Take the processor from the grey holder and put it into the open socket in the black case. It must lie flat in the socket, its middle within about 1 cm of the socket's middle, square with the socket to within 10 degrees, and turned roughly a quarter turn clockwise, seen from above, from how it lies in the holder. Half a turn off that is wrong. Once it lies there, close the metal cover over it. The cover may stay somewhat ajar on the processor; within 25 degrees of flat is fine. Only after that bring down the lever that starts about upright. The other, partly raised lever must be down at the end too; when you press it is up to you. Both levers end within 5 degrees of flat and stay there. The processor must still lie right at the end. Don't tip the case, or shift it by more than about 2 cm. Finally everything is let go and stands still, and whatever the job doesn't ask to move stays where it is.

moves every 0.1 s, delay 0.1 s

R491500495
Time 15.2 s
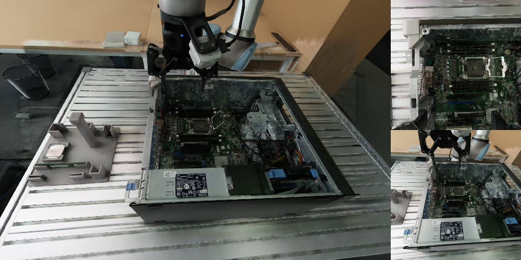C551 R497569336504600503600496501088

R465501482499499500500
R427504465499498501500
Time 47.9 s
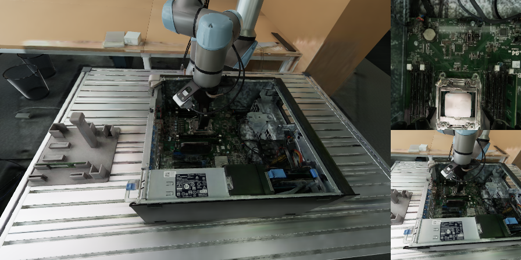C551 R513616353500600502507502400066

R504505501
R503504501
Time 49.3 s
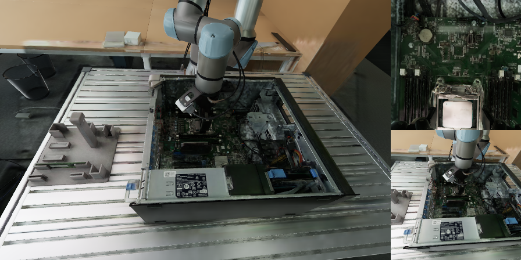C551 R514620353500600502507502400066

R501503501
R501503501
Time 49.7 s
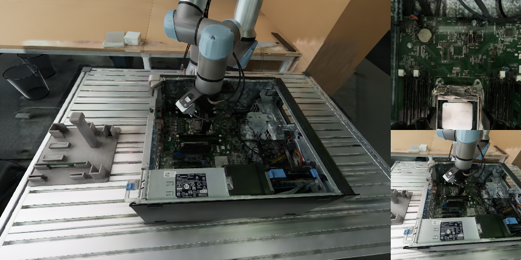C551 R514621353500600502507502400066

hold
hold
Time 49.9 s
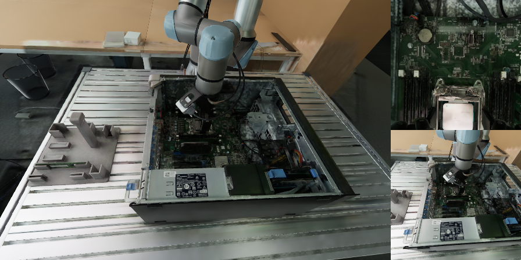C551 R515621354500600502507502400066

hold
R497494496
R490478486
R481457475499500500500
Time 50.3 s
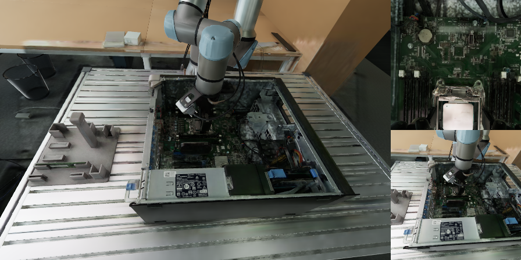C551 R514620353500600503507503400066

R477441471498500500500
R479440476
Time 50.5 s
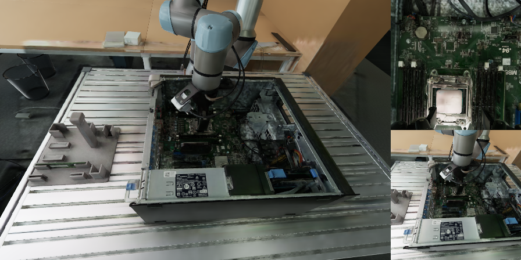C551 R511612348500600502507502400066

R486455484498500500500
R493478493
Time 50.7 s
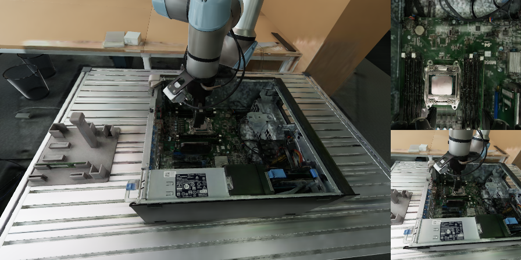C551 R507601344500600501507501400066

R498494498
hold
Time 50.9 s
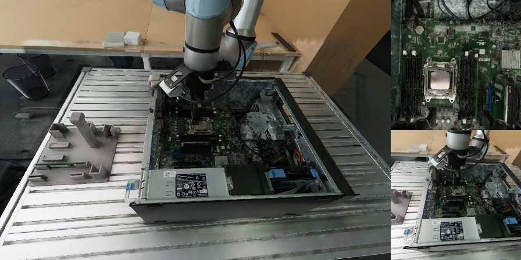C551 R506598343500600500507500400066

hold
hold
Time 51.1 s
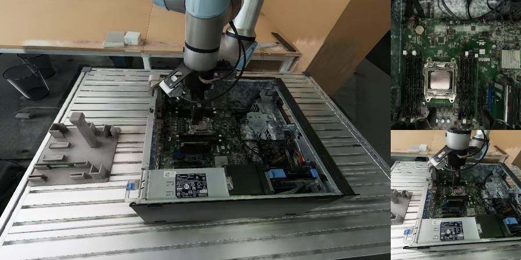C551 R506598343500600500507500400066

hold
hold
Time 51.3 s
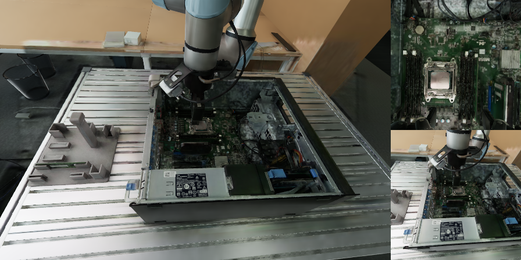C551 R506598343500600500507500400066

hold
hold
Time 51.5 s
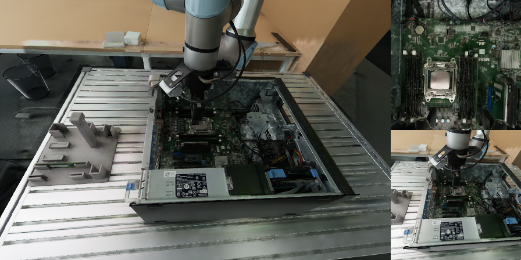C551 R506598343500600500507500400066

hold
hold
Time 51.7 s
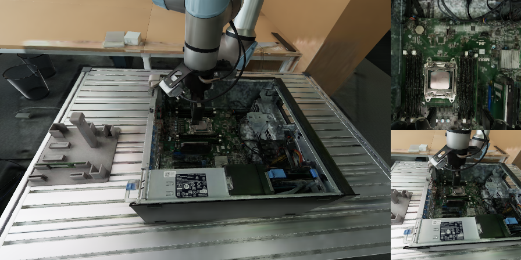C551 R506598343500600500507500400066

hold
hold
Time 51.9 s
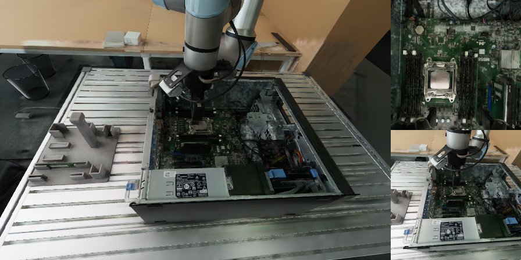C551 R506598343500600500507500400066

hold
hold
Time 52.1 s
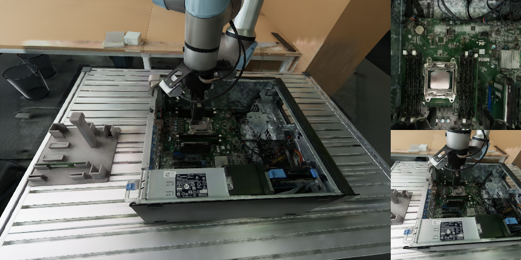C551 R506598343500600500507500400066

done
